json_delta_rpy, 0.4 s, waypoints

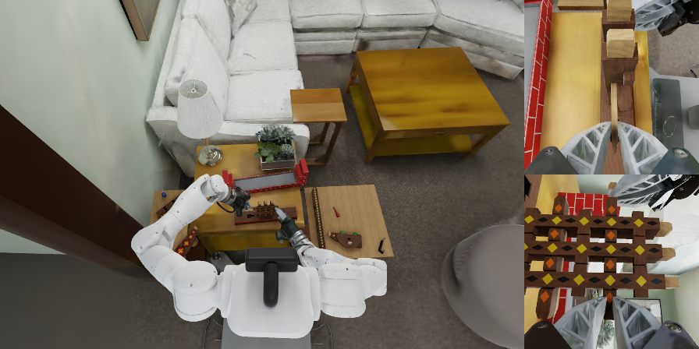R 427 -57 128, 84 54 2, -3 0 100, 12. L 432 86 137, 5 -50 -86, -100 -9 -1, 5. Camera -98 8 1389, 50 1 -87, 0 -100 -1

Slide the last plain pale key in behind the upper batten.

{"right": {"position": {"x": 0.1, "y": 0.0, "z": 0.1}, "rotation": {"roll": -0.1, "pitch": 0.1, "yaw": 0.0}, "grip": 0.00}, "left": {"position": {"x": 1.0, "y": -4.5, "z": 0.1}, "rotation": {"roll": 0.1, "pitch": -0.1, "yaw": 0.0}, "grip": 0.03}}
